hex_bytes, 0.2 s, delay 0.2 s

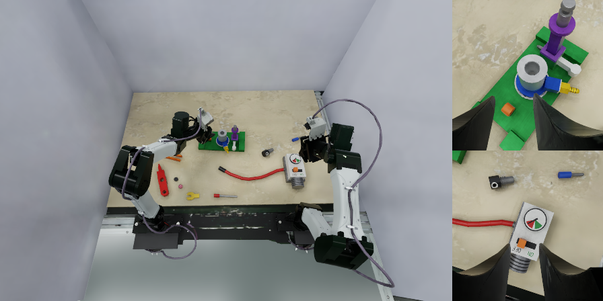R 308 750 407, -25 70 67, 93 -1 36, 31. L -80 844 568, 74 39 55, 56 10 -82, 44. Camera 966, -1 88 48, 100 1 0

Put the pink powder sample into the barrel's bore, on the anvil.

800800800800800800A6575D8357437C07728667F9
